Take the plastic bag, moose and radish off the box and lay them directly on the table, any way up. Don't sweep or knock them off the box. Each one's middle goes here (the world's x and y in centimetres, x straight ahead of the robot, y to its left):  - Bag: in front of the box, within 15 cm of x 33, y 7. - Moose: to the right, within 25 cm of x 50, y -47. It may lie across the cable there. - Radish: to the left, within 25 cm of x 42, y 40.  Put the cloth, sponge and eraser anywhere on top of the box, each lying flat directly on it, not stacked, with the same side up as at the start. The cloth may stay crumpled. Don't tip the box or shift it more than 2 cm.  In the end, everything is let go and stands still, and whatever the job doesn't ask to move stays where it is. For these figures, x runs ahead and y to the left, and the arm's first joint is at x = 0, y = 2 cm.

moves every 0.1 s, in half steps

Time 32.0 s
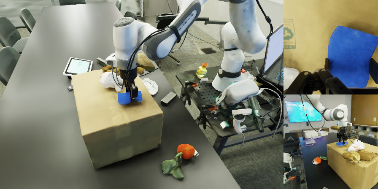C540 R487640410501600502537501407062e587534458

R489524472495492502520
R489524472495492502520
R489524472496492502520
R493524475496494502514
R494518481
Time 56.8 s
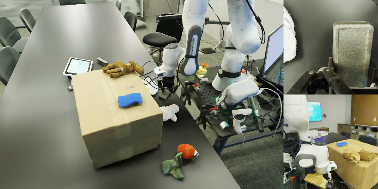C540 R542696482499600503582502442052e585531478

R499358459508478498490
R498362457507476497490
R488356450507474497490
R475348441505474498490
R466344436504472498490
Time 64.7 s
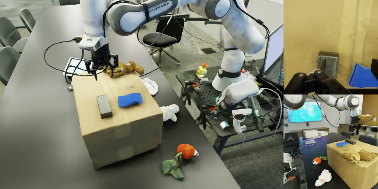C540 R458619422499600501590500544072e571549460

R543494595499492498500
R543498595497492499500
R543504595497492499500
R543506595497492499500
R541510595497492499496
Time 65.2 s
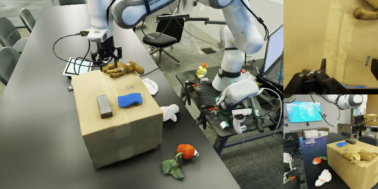C540 R460619438500600501587500549072e576541467

R541510595497492499500
R541512594497492499495
R541512594497492499500
R539514594498492501500
R536514593498492501500
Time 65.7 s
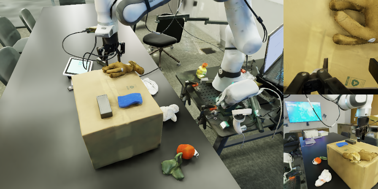C540 R464622457500600501584499555066e581535473

R533508566
R532508560
R529506553496496502500
R529506553
R525504541
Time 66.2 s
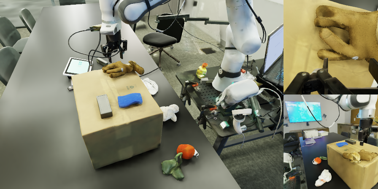C540 R466623467500600501582499558066e583533476

R524502538
R523502531498500501500
R522502529
R521502528498498501500
R519502527
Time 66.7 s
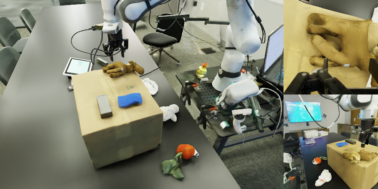C540 R467624473501600501581499559066e584532478

R519502527
R518502525
R519502522
R518500516
R518498511
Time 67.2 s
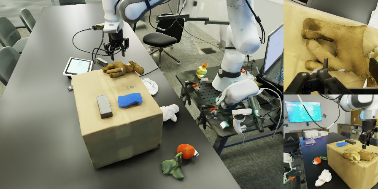C540 R468625476501600501580499560066e585532479

R517498508
R516498506
R516498506
R516498506
R514498507
R511496504
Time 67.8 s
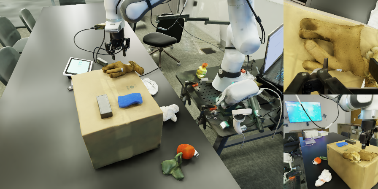C540 R469625477500600500581500559066e586531479

R507498501
hold
hold
R497502497
R495502498
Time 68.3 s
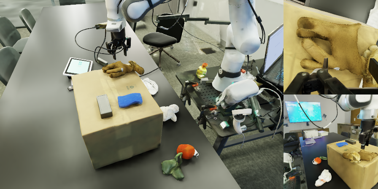C540 R470624477500600500581500559066e587530479

R495502498
R495502498
R495502498
R495502498
R495502498
R495502498
R495502498
R496502500
R496502500
R496500500
R496500500
R496500500
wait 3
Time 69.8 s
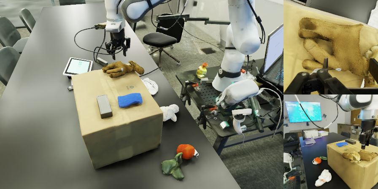C540 R469625477500600500581500559066e587530479

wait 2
R497524508
R493544514499498498500
R491546515
R491552515
R494550511
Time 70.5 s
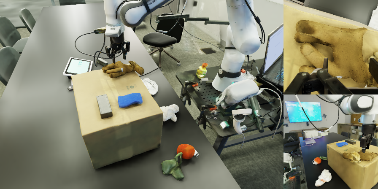C540 R469631478501600500580499559066e584532479

R495544509
R499540507
R502528508
R503522507
R505520506
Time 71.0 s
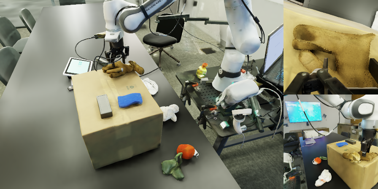C540 R467637478501600500580499559066e581535479

R507520506
R507522506
R507524506
R507522506
R507516506
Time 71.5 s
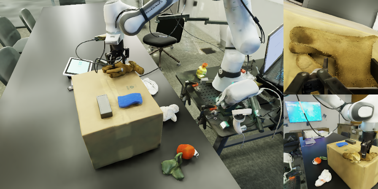C540 R467640478501600500580499559066e580535479

R507510506
R507506506
R507504506
R507502506
R508500503
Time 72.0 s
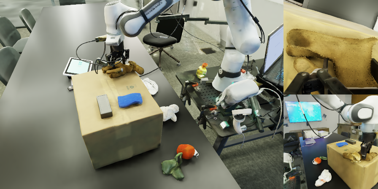C540 R467642479501600500580500560066e580536479

R508498503
R507496501
R507494501
R504494500
R504494498
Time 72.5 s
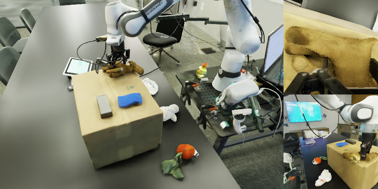C540 R468642479501600500580500560066e581535479

R501496497
hold
hold
hold
hold
hold
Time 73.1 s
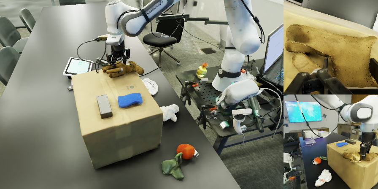C540 R468641479500600499580500560066e581535479

R500502500500500500460
R500502500500500500460
R500502500500500500460
R500502500500500500460
R500502500500500500460
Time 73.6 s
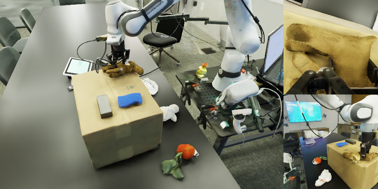C540 R468641479500600499580500560052e581534479

R500502500500500500460
R500502500500500500460
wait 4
R499470503
R499440503
R504416523500510500490
R510398542502520499490
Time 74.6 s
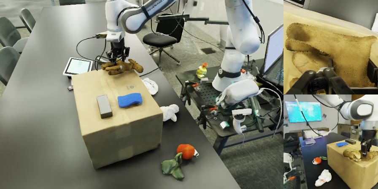C540 R468636480499600500581501559052e583533480

R516408563501526497490
R520424577501532497490
R519452584500534496490
R519472586498534496490
R517492585498534496490
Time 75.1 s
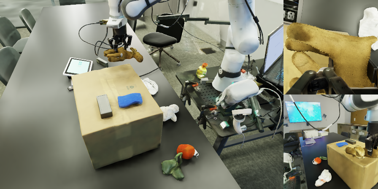C540 R470626494499600501589501546051e587530483

R518504582498534496490
R516516578498534496490
R513526576497534497490
R507538574497534499490
R500546572498534501490
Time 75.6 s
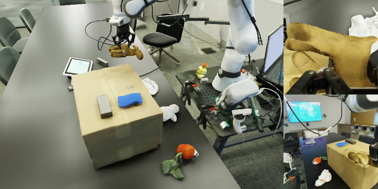C540 R475630512501600500596499528051e587530487

R497554572498534501490
R495556571500534500490
R494558569500534500490
R491560568501534502490
R491562568499534503490
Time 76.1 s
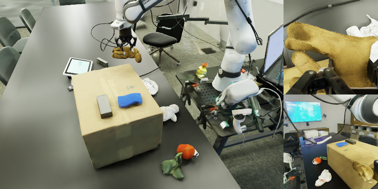C540 R476641526501600500600499510051e583534491

R491562568499534503490
R493564567500534500490
R491564566500534500490
R488566565501534502490
R485566564501534502490
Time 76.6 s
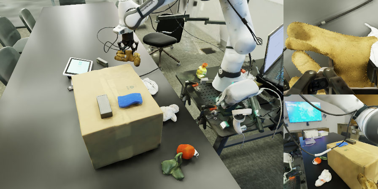C540 R479652537501600500600499493051e579538495

R483568565501534502490
R481568564501534502490
R479570565501534502490
R479572565501534502490
R480574562501534502490
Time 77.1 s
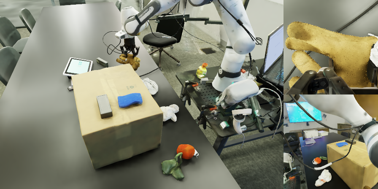C540 R480666549500600499596499473051e574546500

R480576562502534499490
R481580559502534499490
R478580558503532501490
R478584554503532501490
R479586549503532501490
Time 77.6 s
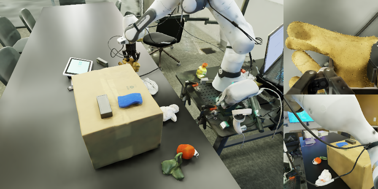C540 R482679557501600499590499457051e569554505

R479588545503532501490
R478586539503532501490
R476564529503524501490
R475558522503520501490
R474550516503516503490
